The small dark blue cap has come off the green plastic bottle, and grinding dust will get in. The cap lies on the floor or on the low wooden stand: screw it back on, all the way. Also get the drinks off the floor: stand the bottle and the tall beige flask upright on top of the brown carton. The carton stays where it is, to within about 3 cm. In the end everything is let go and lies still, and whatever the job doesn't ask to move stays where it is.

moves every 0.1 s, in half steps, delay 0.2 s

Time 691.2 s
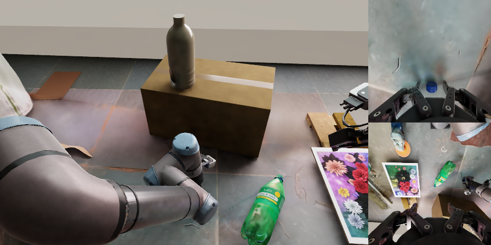C543 R595609342503588547400501505088 L507712371519598504477500597065

L498494500518502434500
L498496499516502435500
L496496499516500435500
L496496499513500450500
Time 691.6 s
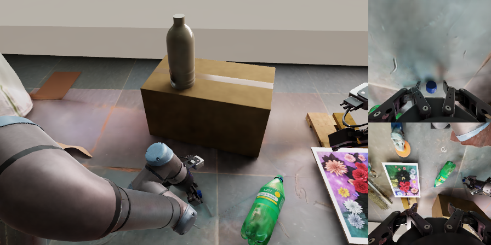C543 R595609342503588547400501505088 L507711371545589510477500597065

L495498497510500457500
L497498497510500463500
L498500499506500474500
L498500499504500483500
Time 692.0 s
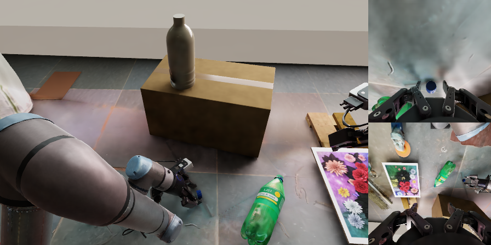C543 R595609342503588547400501505088 L507711371563576515477500597065

L500500500502500491500
hold
hold
hold
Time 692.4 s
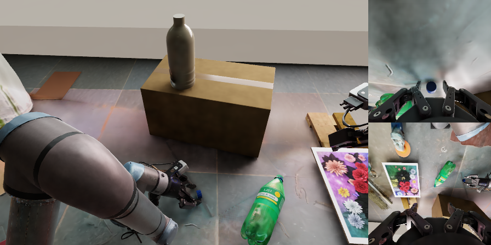C543 R595609342503588547400501505088 L507711371568571516477500597065

hold
hold
L500496498501500498460
L501492498501500496460
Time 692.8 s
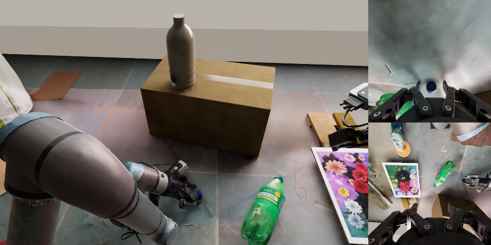C543 R595609342503588547400501505088 L507711371569571516477500597065

L501492498501500498460
L501494498
L500496498500500500460
L500498498500500500460
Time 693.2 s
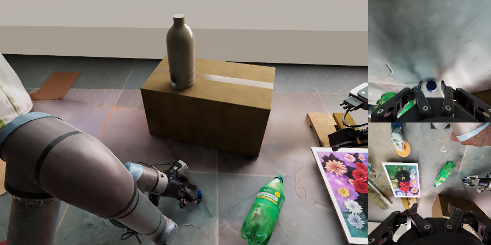C543 R595609342503588547400501505088 L507710370569570516477500597041

L500498500500500500470
L500498500500500500470
L500494500497500507470
L500492500495500515490
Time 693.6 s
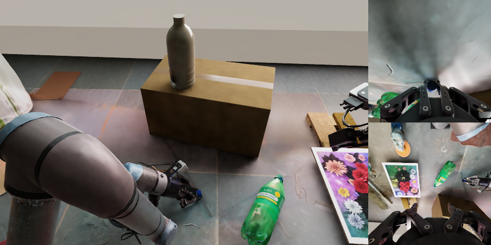C543 R595609342503588547400501505088 L507710370569570516477500597030

L498490500493500530490
L498490500490500543490
L498490500488500554490
L496490499487500560490
